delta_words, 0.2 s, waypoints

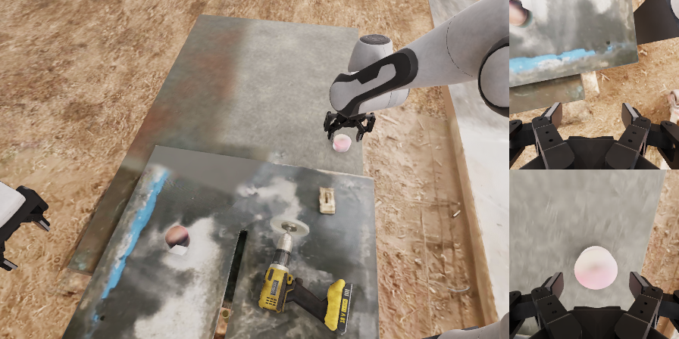R 278 757 693, 0 100 -3, 100 0 -3, 76. L -410 556 249, 0 100 0, -38 0 -93, 70. Camera 782, 0 80 60, 100 0 0

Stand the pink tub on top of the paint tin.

R down 30 away 9 tipaway 2 ccw 1 open 1 L right 0 tipaway 0 open 1
